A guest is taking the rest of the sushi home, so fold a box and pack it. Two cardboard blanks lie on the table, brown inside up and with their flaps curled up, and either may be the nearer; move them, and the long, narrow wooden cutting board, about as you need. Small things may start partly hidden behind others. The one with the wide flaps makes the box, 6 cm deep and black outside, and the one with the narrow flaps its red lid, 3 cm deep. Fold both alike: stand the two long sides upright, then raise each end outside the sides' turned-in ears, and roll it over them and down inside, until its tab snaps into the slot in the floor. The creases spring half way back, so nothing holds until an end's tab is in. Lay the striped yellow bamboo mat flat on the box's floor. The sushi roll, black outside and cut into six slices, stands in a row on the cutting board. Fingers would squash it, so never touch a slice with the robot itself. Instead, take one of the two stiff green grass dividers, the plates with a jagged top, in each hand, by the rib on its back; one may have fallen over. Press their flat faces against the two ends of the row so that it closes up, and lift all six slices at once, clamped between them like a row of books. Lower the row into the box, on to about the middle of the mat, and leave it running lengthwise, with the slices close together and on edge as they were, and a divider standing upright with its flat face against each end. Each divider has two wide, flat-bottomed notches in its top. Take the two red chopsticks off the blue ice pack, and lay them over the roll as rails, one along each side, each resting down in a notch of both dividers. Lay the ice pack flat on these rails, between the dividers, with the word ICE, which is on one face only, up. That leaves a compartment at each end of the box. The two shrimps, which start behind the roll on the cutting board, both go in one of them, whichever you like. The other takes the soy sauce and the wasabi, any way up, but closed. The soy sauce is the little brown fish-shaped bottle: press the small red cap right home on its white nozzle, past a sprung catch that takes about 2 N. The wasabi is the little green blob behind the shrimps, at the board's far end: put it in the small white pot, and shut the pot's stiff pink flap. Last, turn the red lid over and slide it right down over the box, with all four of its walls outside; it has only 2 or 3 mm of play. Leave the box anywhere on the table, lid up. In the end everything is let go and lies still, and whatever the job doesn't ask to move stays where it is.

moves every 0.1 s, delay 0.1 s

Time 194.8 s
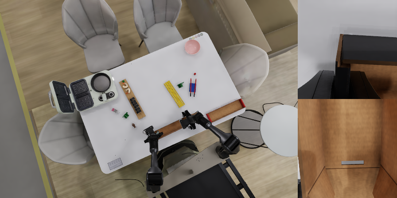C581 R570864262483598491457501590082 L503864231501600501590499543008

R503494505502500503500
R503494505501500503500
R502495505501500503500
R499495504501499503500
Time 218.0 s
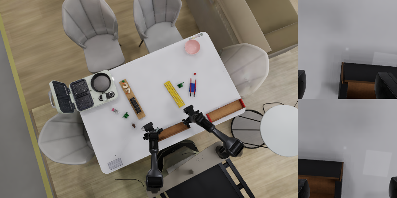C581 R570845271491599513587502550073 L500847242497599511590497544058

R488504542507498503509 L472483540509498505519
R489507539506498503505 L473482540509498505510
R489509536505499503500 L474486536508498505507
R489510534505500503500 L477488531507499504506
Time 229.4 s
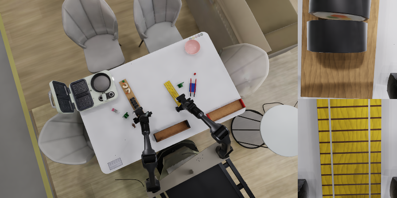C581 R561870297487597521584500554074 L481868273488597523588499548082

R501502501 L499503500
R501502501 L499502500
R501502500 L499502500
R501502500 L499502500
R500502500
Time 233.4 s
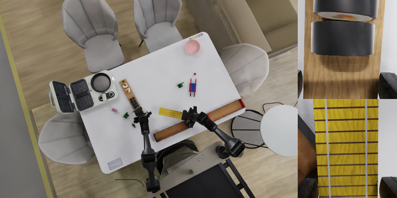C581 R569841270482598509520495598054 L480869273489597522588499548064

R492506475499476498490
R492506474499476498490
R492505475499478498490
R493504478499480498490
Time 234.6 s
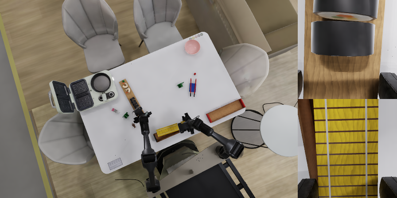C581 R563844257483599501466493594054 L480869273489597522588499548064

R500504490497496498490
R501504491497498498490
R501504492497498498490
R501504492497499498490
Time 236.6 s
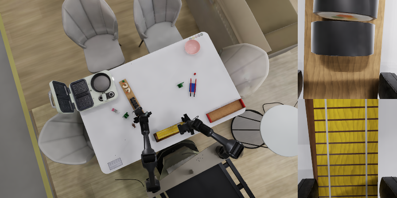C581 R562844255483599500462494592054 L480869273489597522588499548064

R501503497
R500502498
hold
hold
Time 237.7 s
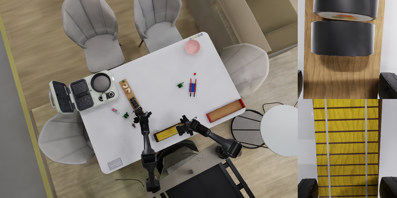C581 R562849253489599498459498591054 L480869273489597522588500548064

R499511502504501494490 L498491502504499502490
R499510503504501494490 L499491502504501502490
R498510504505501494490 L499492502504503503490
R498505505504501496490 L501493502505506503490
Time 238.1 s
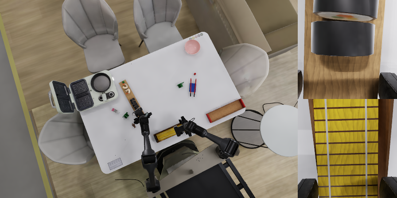C581 R562854251497600499460500591054 L480868271489597521587500549064

R499500506504501498490 L503494501505508503490
R499497506503500500490 L505494501505512502490
R500497505 L507493501505514502490
R500497505 L509493501505516502490
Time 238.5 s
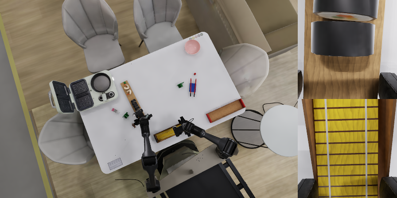C581 R561855251499600500460499592054 L481868269489597521589500545064

R500497505 L509493501505516502490
R500497505502500500514 L510493501505516502490
R500496505502500500511 L510493502506517502490
R500497505502500500509 L511494503506517502490
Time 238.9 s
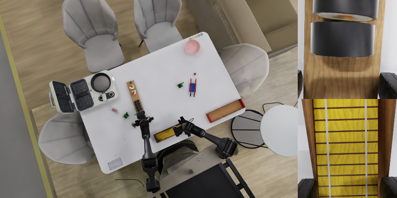C581 R561855251499600500460499592055 L483868266493597521594500533064

R501497504 L511494504506516502490
R501498504 L510494505507516502490
R501498504 L510493505507516502490
R501490504503500502505 L510493506507516501490
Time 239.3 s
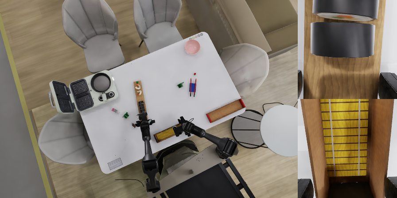C581 R561855252499600501460499592064 L487868262497598522599499516064

R501482504505500504505 L510493507507515501490
R500475504506500507507 L510493508507515501490
R500471504506500508505 L509493508507514501490
R501480504505501505500 L509493508507515501490
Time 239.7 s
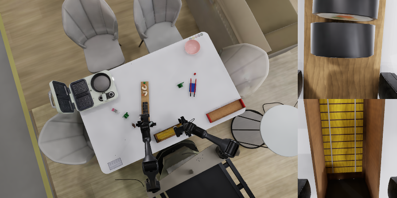C581 R561850252494600504460494591071 L489868260502598522600498501064

R502490503503500502500 L509493509507514501490
R502495502 L509493510507514501490
R502497503 L509493510507514501490
R502497503 L510493509507514501490
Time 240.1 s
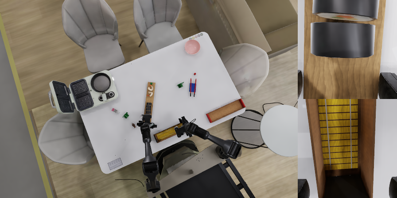C581 R561847252492599505460492591072 L492868259505598522599497487064

R502497503 L510492509507514501490
R502497503 L510492509507513500490
R502497503 L509493510507513500490
R501497502 L509493510506513500490
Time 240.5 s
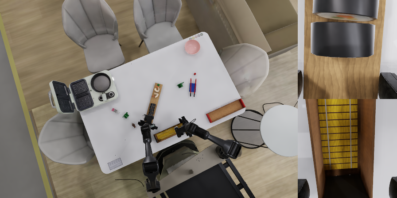C581 R561847252491599506460491591072 L494868259509597521596498472064

R501498502 L509493509506513500490
L509493509506513500490
L510493510506513499490
L510493510506512499490
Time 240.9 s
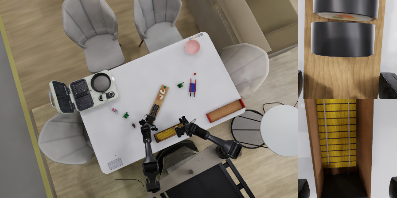C581 R561846253491599507460490591072 L496868258512597520591497458064

L511493509506512499490
L510493510506512499490
L511493510505513499490
L511493509505513499490
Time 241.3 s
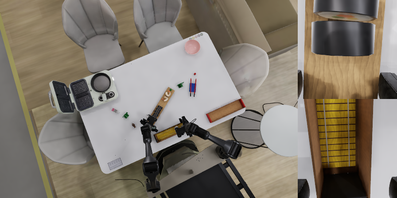C581 R561846253491599507460490591072 L498868258515597519584497446064

L512493509505513499490
L512495509505512498490
L512495509505512498490
L512495510504512498490
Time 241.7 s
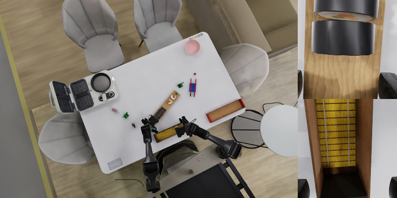C581 R561846253491599507460490591072 L500867257518597517575498434064

L512496509504512498490
L513496509504512498490
L514497508504512497490
L514498507503512497490
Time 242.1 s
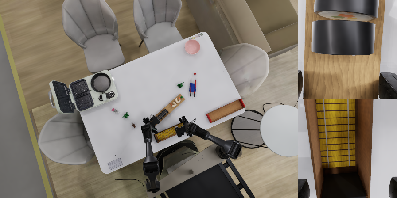C581 R561846253491599507460490591072 L502867257520597515565498424064

L514498507503513497490
L514498507503513497490
L514498506502512497490
L514498506502511497490
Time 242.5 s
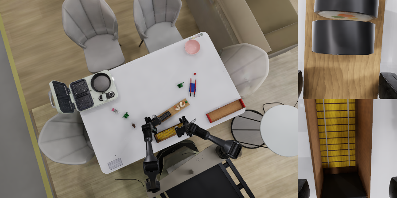C581 R561846253491599507460490591072 L504867257522597512553499415064

L514498506502509497490
L513499505502508497490
L512499505502507496490
L511499505502505496490
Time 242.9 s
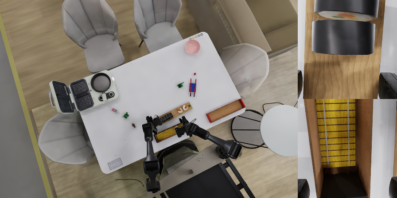C581 R561846253491599507460490591072 L506866257523597510544500410064

L510499505501503496490
L510501505501501497490
L509503505
L509505505500500498490
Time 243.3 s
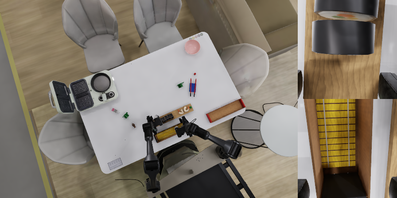C581 R561846253491599507460490591072 L506867257523597510540499408064

L508506505500500499490
L507506505
L507506505500499500490
L507506504
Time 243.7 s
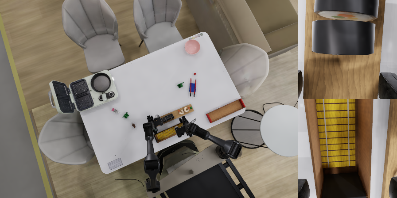C581 R561846253491599507460490591072 L507867258522597509539499408064

L507506503
L506507501
L505507501
L504506501
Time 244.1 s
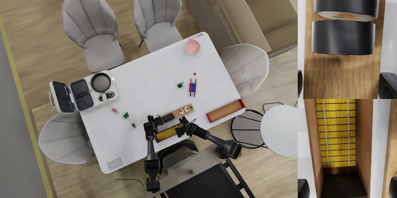C581 R561846253491599507460490591072 L508867258522597509539500408064

L504506501
L504506500
L504506500
L504506500
L504506500
L504506500
L503505500
L503504500
L502502500
hold
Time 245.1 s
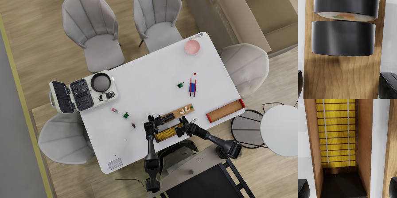C581 R561846253491599507460490591072 L508869258522597509539499408064

hold
hold
L501501500500500499514
L501501500500500499511
L500501500500500500509
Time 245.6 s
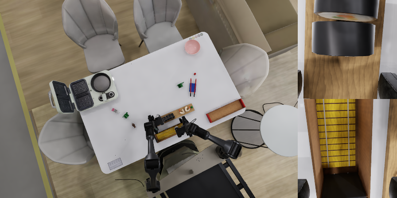C581 R561846253491599507460490591072 L509869259523597509540499408069

hold
hold
hold
L498490499
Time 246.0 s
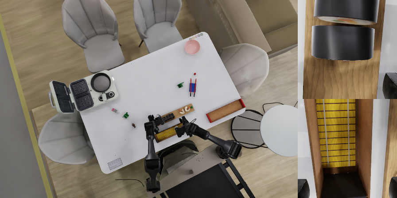C581 R561846253491599507460490591072 L509869259523597509540499408074

L498480499
R507500513500500502500 L498474499
R513499526 L498471498
R516499533499500503500 L497473497
R516499536499499504500 L491471496502500501500
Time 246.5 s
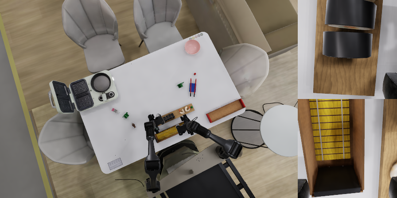C581 R564846257492599507461490591072 L509862260523597510540500408074

R515498537499498505500 L485468495505499501500
R512498537500498506500 L482467495506499502500
R512500538500498506500 L478467493506498502500
R512502539500498505500 L476468492506499502500
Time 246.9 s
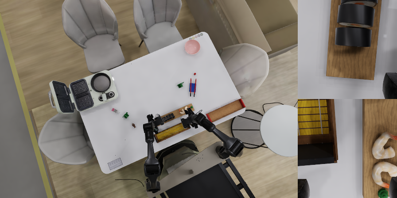C581 R571845269488599506461490592072 L507852260522596517542506409074

R511502538500498505500 L477470492506499502500
R511504539500498505493 L479481494504494501500
R512506539500499505493 L482493496502489500500
R512507537500499504500 L484501498501487499500
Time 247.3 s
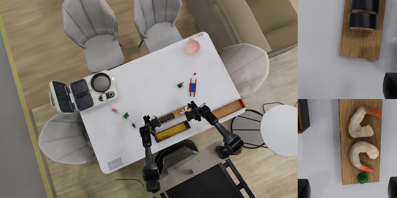C581 R577846282485599506461489591068 L501843259520595523545512412074

R506504524500499503500 L482503501502482499496
R500501512500499503500 L479502503504479498500
R496499504500499503500 L477500504505476498495
R495499502 L476500505505476498500
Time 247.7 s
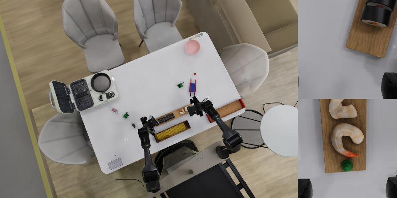C581 R580848289484599506460488591066 L496843259517594528561512422070

R495499502 L476500505504475498500
R495499502 L476500505504475498500
R495499502 L475500504505475499495
R495499502 L475500505505476499495
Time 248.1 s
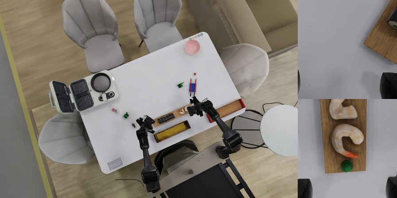C581 R580848289484599505460488591066 L491844260513593534578511439068

R495499502 L474500505505476499495
R496499502 L474499505505476499500
R498499502 L474499505505475499500
L474499505506475500500
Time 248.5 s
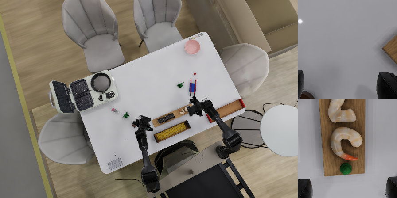C581 R579848289482598505460488591066 L485844261505592539593510466062

L473499506506476500495
L473499506506476500495
L472499506506476500495
L471499506505476501500
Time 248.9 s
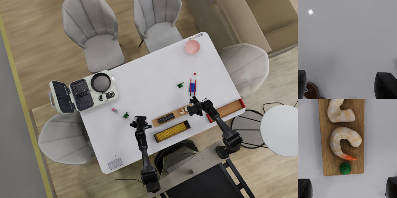C581 R579848289482598505460488591066 L480844262497591542599508489057

L471500506505476501500
L471500507505477501500
L471498509506477501495
L470497510507477502495
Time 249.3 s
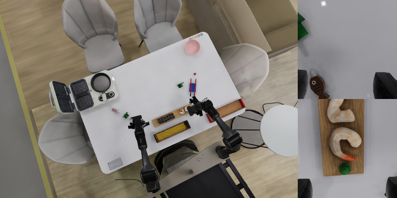C581 R579848289482598505460488591066 L473846262487590541598505520054

L470496509507477502495
L470496509507477502500
L476495508505485503500
L478495507504487503500
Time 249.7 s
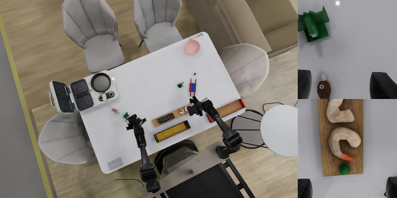C581 R579848289482598505460488591066 L467846264478589539590502544049

L479496505504488503500
L478496504503487503500
L481496503503491504500
L481495502502492504500
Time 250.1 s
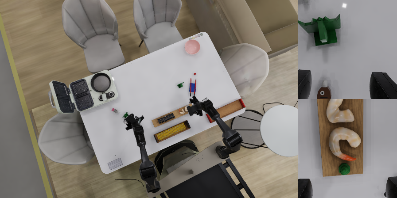C581 R579848289482598505460488591066 L463846265473589538581499559049

L481495502502492504500
L479495503502490504500
L479495503502489504500
L482495502502493505500
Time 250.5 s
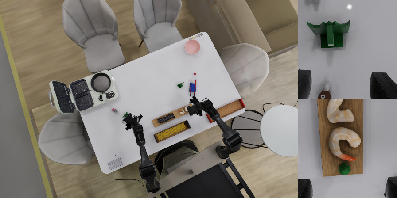C581 R579848289482598505460488591066 L461847266470588536574497568049

L485494501501497505500
L486494501501500506500
L487494501501501506500
L487494501501501506500
